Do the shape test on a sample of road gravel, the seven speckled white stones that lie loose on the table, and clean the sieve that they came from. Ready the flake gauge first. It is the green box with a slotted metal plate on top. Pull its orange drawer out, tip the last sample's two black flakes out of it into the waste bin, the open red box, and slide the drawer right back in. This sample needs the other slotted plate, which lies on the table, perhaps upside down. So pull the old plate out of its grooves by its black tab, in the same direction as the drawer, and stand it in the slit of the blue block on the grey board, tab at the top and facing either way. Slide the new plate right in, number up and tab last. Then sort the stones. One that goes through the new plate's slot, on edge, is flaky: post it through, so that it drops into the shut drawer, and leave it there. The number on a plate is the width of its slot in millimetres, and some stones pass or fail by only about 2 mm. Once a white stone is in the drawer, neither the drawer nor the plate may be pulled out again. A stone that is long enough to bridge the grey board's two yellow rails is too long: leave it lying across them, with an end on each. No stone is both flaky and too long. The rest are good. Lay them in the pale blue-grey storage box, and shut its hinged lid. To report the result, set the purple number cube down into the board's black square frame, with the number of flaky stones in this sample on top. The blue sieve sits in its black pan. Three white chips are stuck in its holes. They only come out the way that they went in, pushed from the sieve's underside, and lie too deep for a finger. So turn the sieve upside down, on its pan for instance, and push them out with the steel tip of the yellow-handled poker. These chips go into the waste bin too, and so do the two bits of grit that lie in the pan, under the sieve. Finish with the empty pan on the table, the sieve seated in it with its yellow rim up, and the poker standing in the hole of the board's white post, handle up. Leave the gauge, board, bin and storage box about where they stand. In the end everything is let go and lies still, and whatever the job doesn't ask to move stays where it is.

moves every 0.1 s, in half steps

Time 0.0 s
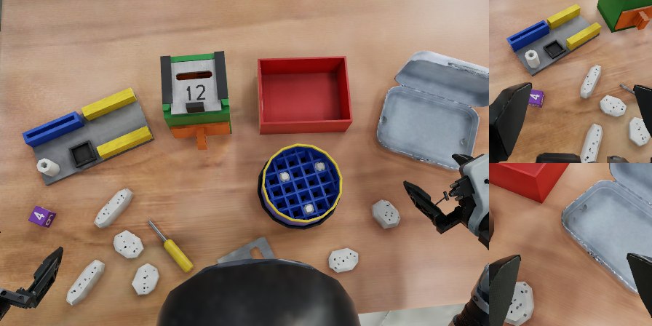C575 R570649288462560570589502546082e566637220 L434632260522557579597495476082e442630199

L509506507500498498460
L517512512500496496460
L525516516498496496464
L525518516496496498483
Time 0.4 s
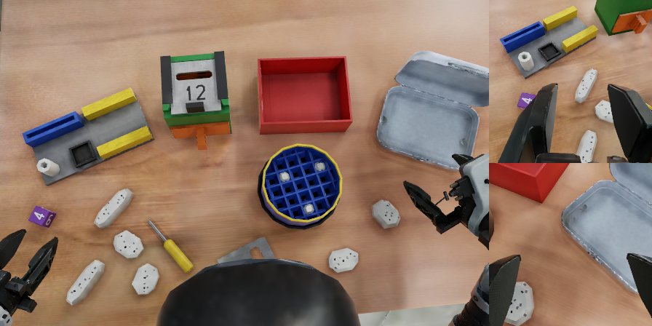C575 R570649288462560570589502546082e566637220 L437633262523557579597492477037e443632200

L517512512498496498493
L517512512e502502502
L519514514498494500500e500502502
L531514517
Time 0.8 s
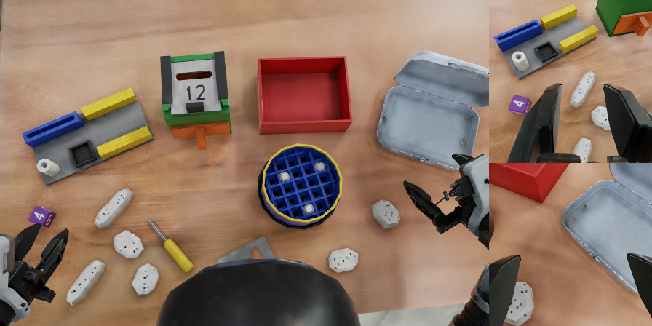C575 R570649288462560570589502546082e566637220 L440636264520557580598492481033e443633201

L529514517498496498500
L531512517
L532512519500498498500
L530512519498496498500
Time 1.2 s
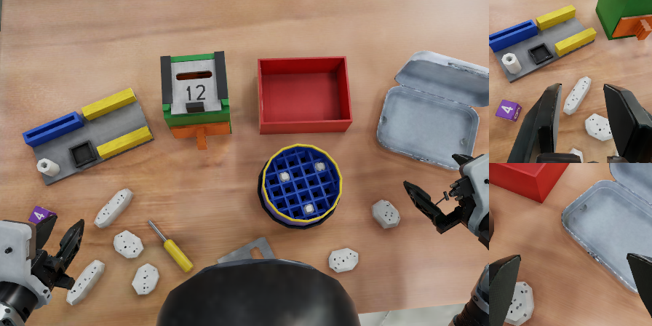C575 R570649288462560570589502546082e566637220 L443638268517557580598492485033e443633202

L525510512e495492493
L527508511
L527506517502498498500
L530508521502496500500
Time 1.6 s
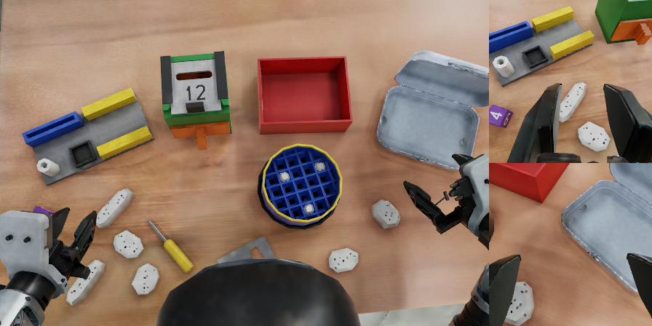C575 R570649288462560570589502546082e566637220 L447639270515557581599491487033e443633204

L533512517e497500506
L533512517496498500500e492490497
L532510521
L534508523500496498500
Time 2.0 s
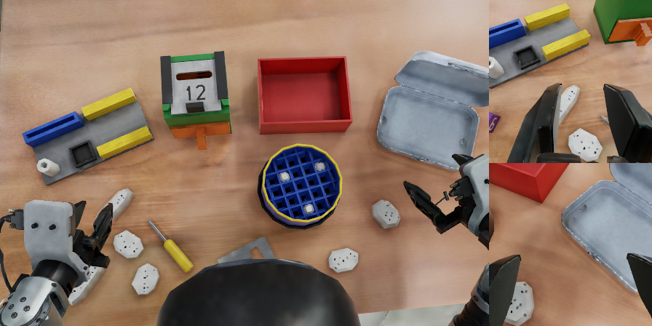C575 R570649288462560570589502546082e566637220 L451642273512559580599493490033e442633204

L525506516e491488493
L525504514e487482493
L524504518502498500500
L528502525504494500500
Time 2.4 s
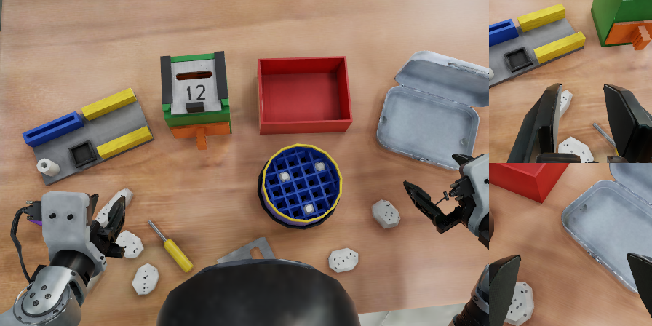C575 R570649288462560570589502546082e566637220 L455643276510559580599493493033e440632205

L530506525502494502500
L532508521
L532508521500496500500e494502526
L528508521500496502500e495504528
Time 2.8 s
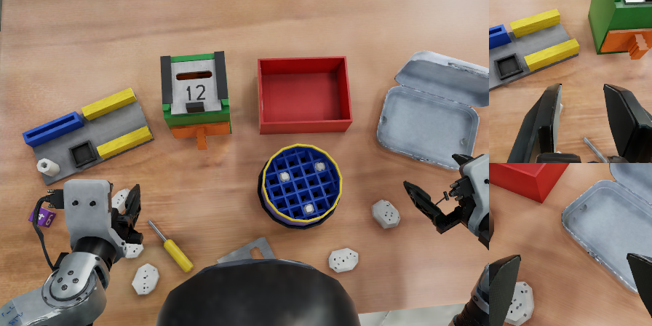C575 R570649288462560570589502546082e566637220 L459644280507559580600494496033e440633210

L528508521500494502500
L528508521
L528512519498494502500
L526512521498494502500
